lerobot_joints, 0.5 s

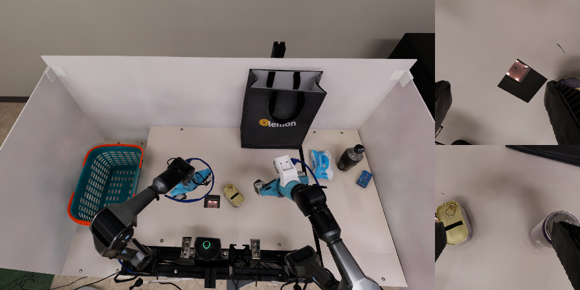R joints 22 54 -58 -2 61 7, 244 -191 392, 56 21 -80, 32 -95 -2, 92. L joints -38 89 -66 1 64 -72, 248 102 263, 12 -8 -99, 54 -83 13, 83. Camera -114 -15 1198, 52 3 -85, 3 -100 -1
{"right_j1.pos": 22.4, "right_j2.pos": 54.5, "right_j3.pos": -57.6, "right_j4.pos": -2.3, "right_j5.pos": 60.7, "right_j6.pos": 6.5, "right_grip.pos": 100, "left_j1.pos": -38.4, "left_j2.pos": 88.5, "left_j3.pos": -66.2, "left_j4.pos": 0.9, "left_j5.pos": 64.2, "left_j6.pos": -71.8, "left_grip.pos": 89}

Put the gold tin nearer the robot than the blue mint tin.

{"right_j1.pos": 39.7, "right_j2.pos": 79.0, "right_j3.pos": -57.6, "right_j4.pos": -1.8, "right_j5.pos": 51.5, "right_j6.pos": 3.7, "right_grip.pos": 100, "left_j1.pos": -22.8, "left_j2.pos": 77.3, "left_j3.pos": -56.8, "left_j4.pos": -1.3, "left_j5.pos": 64.5, "left_j6.pos": -49.6, "left_grip.pos": 90}
